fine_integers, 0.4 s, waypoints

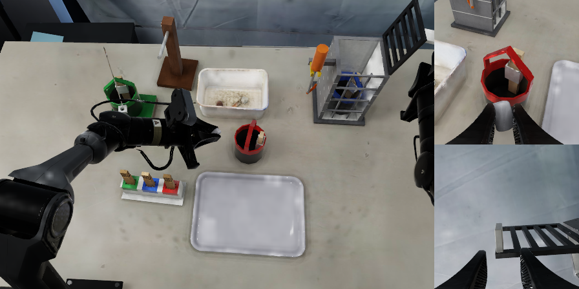R 446 -355 303, 99 -15 -4, -1 23 -97, 26. L 376 53 133, 27 -82 -51, -95 -31 -1, 15. Camera -3 4 850, 44 5 -90, 5 -100 -3
44565,-35519,30288,-9765,14404,-11362,2642,37584,5349,13263,18728,-13624,10788,1521

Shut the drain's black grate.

44707,-35844,30673,-9666,14325,-11542,2651,37597,5354,13253,18737,-13627,10790,1056
